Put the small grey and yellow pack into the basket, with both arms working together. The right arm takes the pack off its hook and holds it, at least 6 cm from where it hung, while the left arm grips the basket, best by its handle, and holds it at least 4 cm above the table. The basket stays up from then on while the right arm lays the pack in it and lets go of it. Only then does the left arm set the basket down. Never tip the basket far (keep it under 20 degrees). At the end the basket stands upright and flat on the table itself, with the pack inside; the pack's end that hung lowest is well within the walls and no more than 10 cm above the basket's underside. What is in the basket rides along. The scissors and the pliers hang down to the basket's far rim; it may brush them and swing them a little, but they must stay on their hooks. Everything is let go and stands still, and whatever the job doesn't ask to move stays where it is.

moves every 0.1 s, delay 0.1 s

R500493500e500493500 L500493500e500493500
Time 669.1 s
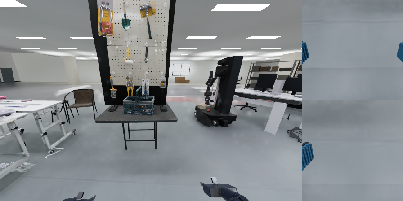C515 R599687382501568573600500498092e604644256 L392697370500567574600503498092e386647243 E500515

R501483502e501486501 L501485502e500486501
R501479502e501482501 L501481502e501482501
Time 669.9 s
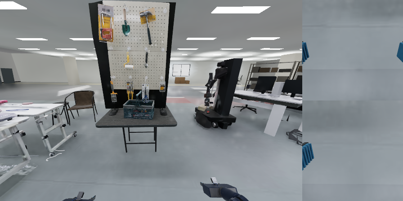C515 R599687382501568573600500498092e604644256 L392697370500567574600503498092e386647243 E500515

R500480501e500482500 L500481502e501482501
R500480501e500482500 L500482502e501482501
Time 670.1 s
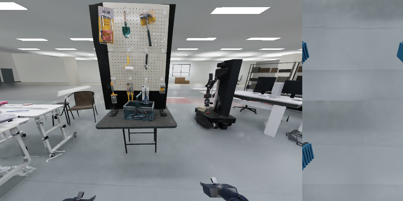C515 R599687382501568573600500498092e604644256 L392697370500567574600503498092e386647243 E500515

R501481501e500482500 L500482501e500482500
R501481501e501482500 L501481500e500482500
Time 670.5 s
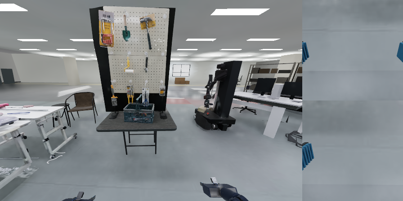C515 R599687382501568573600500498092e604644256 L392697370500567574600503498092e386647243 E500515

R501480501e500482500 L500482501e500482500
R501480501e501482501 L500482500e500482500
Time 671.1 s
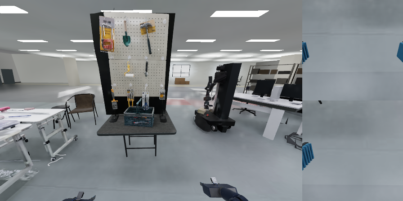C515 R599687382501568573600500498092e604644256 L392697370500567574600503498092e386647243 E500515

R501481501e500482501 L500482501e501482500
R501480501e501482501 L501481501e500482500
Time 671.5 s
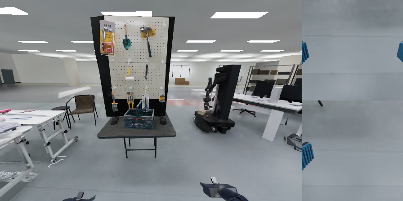C515 R599687382501568573600500498092e604644256 L392697370500567574600503498092e386647243 E500515

R501480501e500482501 L500482500e500482500
R501480501e500482501 L500481500e500482500
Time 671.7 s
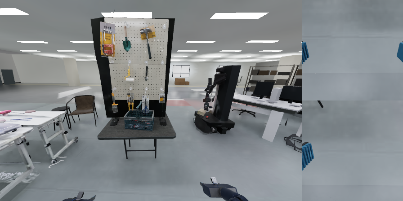C515 R599687382501568573600500498092e604644256 L392697370500567574600503498092e386647243 E500515

R501480501e501482501 L500481501e500482500
R501481501e501482501 L500482501e500482501
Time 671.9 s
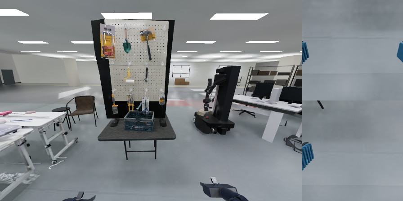C515 R599687382501568573600500498092e604644256 L392697370500567574600503498092e386647243 E500515

R501481501e500482501 L500482501e500482500
R501480501e500482501 L500481501e501482500
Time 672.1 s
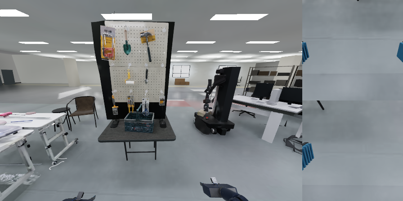C515 R599687382501568573600500498092e604644256 L392697370500567574600503498092e386647243 E500515

R501480501e500482501 L501481501e501482500
R501481501e501482501 L501482501e500482500
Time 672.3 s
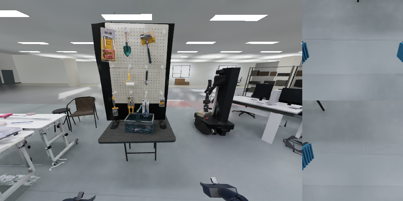C515 R599687382501568573600500498092e604644256 L392697370500567574600503498092e386647243 E500515

R501481501e501482501 L500482500e500482500
R502480501e500482501 L500481500e500482500
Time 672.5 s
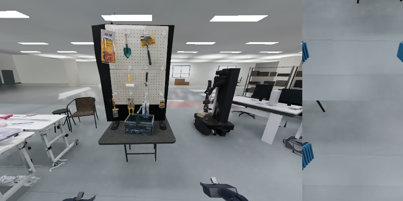C515 R599687382501568573600500498092e604644256 L392697370500567574600503498092e386647243 E500515

R501480501e500482501 L500481501e500482501
R501480501e501482501 L500482501e500482501
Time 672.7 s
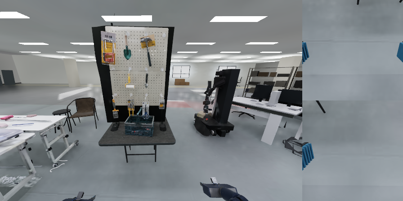C515 R599687382501568573600500498092e604644256 L392697370500567574600503498092e386647243 E500515

R501480502e501482501 L500482501e500482500
R501481501e500482501 L500481501e500482500
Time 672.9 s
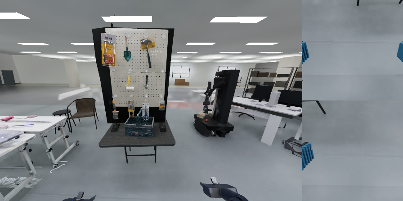C515 R599687382501568573600500498092e604644256 L392697370500567574600503498092e386647243 E500515

R501481501e500482500 L500482501e500482500
R501480501e500482501 L500482501e501482500
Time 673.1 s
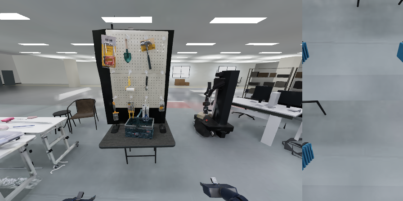C515 R599687382501568573600500498092e604644256 L392697370500567574600503498092e386647243 E500515

R501479501e500482501 L501481500e501482500
R501480501e501482500 L501481501e500482500
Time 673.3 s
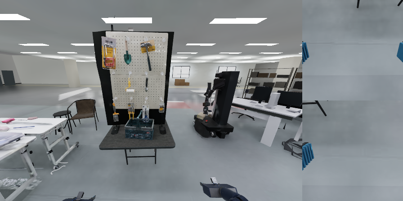C515 R599687382501568573600500498092e604644256 L392697370500567574600503498092e386647243 E500515

R501481501e501482501 L500482501e500482501
R501481501e500482500 L500482501e500483500
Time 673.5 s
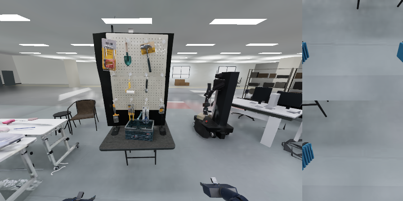C515 R599687382501568573600500498092e604644256 L392697370500567574600503498092e386647243 E500515

R501480501e500482501 L500482501e500482500
R501480501e501482501 L500481501e500482500
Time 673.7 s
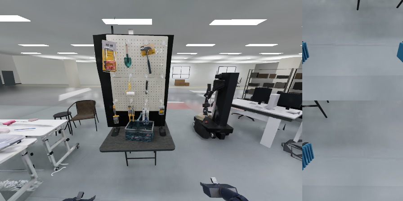C515 R599687382501568573600500498092e604644256 L392697370500567574600503498092e386647243 E500515

R501480501e501482501 L500481500e500482500
R501481501e500482501 L500482500e500482500
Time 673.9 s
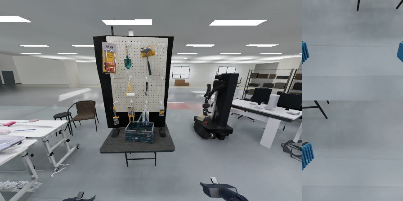C515 R599687382501568573600500498092e604644256 L392697370500567574600503498092e386647243 E500515

R501480502e500482501 L501482501e501482500
R501480502e500482501 L501481501e501482501
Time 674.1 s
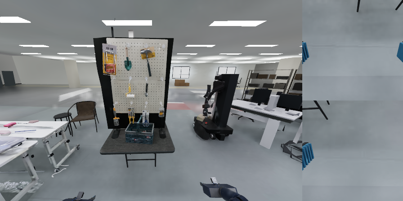C515 R599687382501568573600500498092e604644256 L392697370500567574600503498092e386647243 E500515

R501485501e500486500 L500485501e500487500
R501492501e501493500 L500493501e500493500
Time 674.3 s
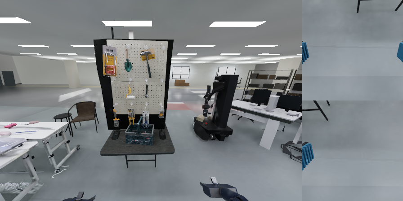C515 R599687382501568573600500498092e604645256 L392697370499567574600503498092e386647243 E500515

R501497501e501497500 Le500497500
R501497501e500497500 Le500497500
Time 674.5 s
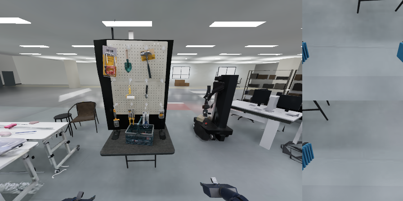C515 R599687382501568573600500498092e604644256 L392697370500567574600503498092e386647243 E500515

R501497501e500497500 Le500497500
R501498501e500497500 Le501497500
hold
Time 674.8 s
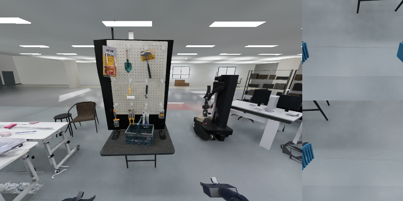C515 R599686382501568573600500498092e604644256 L392697370500567574600503498092e386647243 E500515

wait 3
E500624
E500624
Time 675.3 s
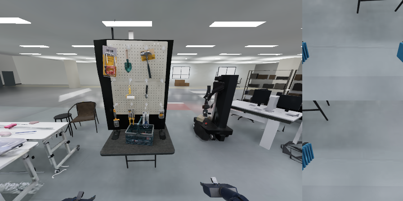C524 R599685380501568573600500498092e604643255 L392695369500567574600503498092e386646242 E500525

E500580
E500522
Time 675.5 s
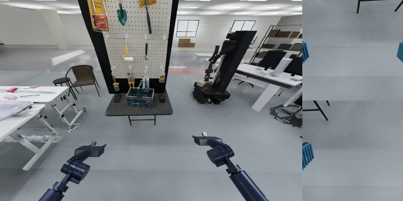C540 R599682377501568573600500498092e604640252 L392692366500567574600503498092e386642239 E500538

hold
hold
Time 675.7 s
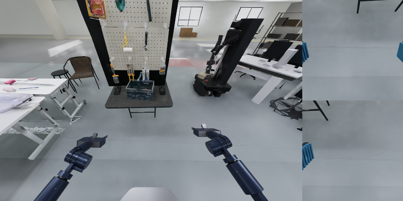C540 R599682377501568573600500498092e604639252 L392692366500567574600503498092e386642239 E500540

R497492499501506507500 L508490499499500497500
R495484498502511514500 L516481499498500493500
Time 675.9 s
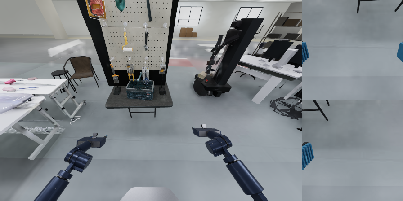C540 R599680377501568574600505494092e603640252 L393690365501568573600501498092e386642239 E500540

R491476497503516521500e489502495 L526472499496500490500
R488471496504521526500e480502494 L533465498495500487500
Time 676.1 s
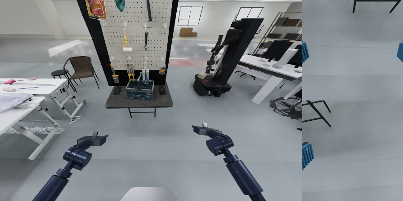C540 R597675377500566575596521482092e599640251 L398685365505570571600494498092e387642241 E500540

R488468495504523528500 L535461499496500486500
R487469495504524530500 L536462499495501486500
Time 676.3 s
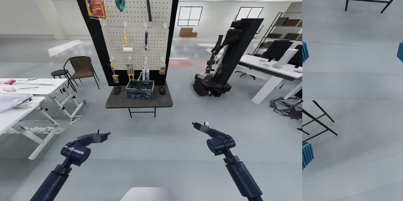C540 R594668376500563577585541467092e593641250 L406677365513571569599483499092e388642245 E500540

R486467495504524530500 L538460499495501486500
R486467495504524530500 L537459499495500486500
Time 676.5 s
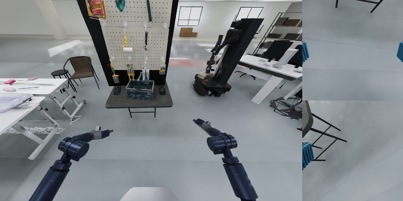C540 R592661375500561579566560454092e584640249 L414669364521572566596473499092e391642251 E500540

R486467494504523530500 L536461498495500486500
R484466492505523531500 L537459499495501485500
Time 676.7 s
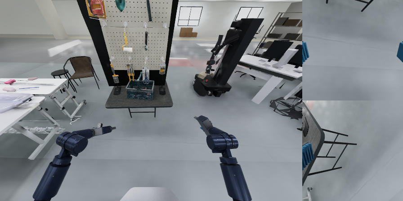C540 R589654374501558581541574446092e573638249 L421660364529572563593462501092e394641256 E500540

R484466491505523531500e468490494 L537459499495501485500
R483467490505522531500e473489494 L538458499495500486500
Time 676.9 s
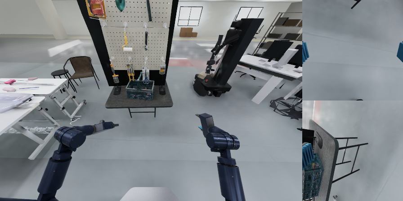C540 R585646372502555584511583445092e565636248 L430652363537571560588452502092e399639262 E500540

R484468489505521530500 L537459498495500486500
R482467488505520531500 L536460499496501486500
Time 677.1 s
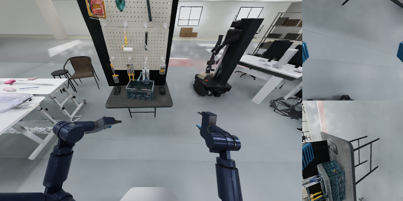C540 R582639370504552585483584449092e559633247 L438643363544569557582443505092e403637268 E500540

R481467486506520533500e492495488 L537459499496501486500
R481468485506520532500e503501487 L537459498495500486500
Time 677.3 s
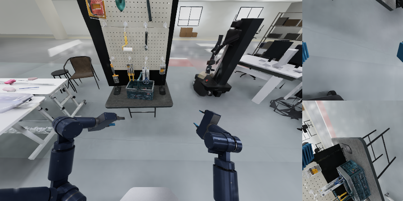C540 R578631367504549587453578458092e555631245 L445635362552566554576435507092e408634273 E500540

R480468484506519531500 L537459498495500486500
R481468483506519531500 L536459499496500486500
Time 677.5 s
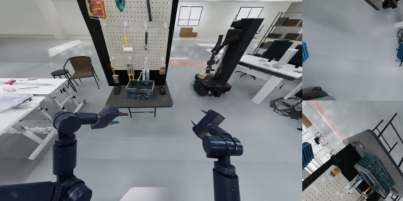C540 R574625364506546588430565471092e554631242 L453626362559562552568427510092e414630277 E500540

R480468483506519531500e502500493 L536459499496500486500e509486517
R480468482507519531500e503500496 L537459498495501485500e504487517
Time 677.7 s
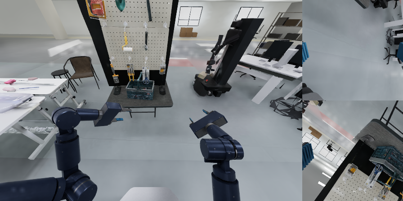C540 R569617360508544590412545486092e554630240 L462617362565557550559420513092e417627281 E500540

R482470483506517529500 L534462498496501487500
R483471484506516528500 L534462498496501487500
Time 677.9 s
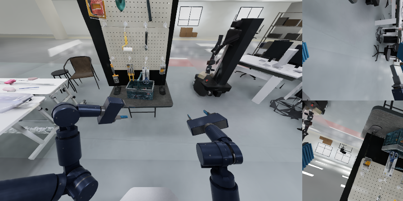C540 R565611356511541590403525501092e553630239 L468609361571552548551416516092e420624283 E500540

R487477488505513522500e501499508 L526470499497501490500e499492511
R491484492503509514500e503500511 L519478499498500493500e488497510
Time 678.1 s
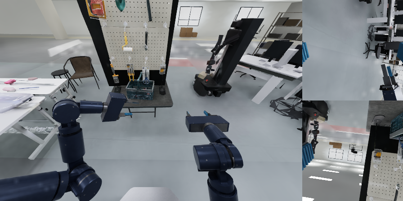C540 R562606353513540591401506511092e553629240 L475602361576547546544412518092e421622285 E500540

R496492496501505507500 L509490500499500497500
R499498499 L501498500
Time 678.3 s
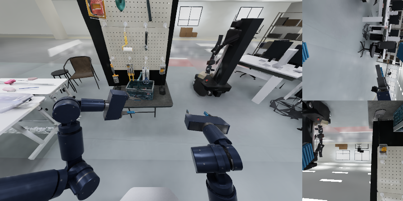C540 R561604352514540591401500516092e553629242 L477600361577545546541411519092e419622287 E500540

hold
hold
